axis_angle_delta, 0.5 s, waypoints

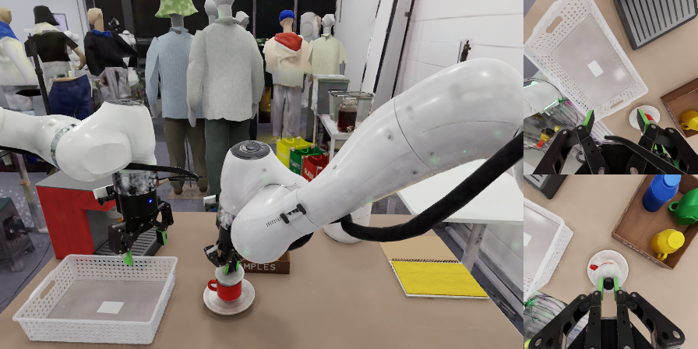R 395 46 106, 26 15 -95, 50 -87 0, 21. L 377 233 152, -1 1 -100, 83 -55 -1, 82. Camera -240 -25 624, 92 0 -40, 1 -100 1

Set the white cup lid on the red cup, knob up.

right position: 0.4 0.4 -1.0; rotation: 0.12 -0.96 -0.26 0.2; gripper: 0.0
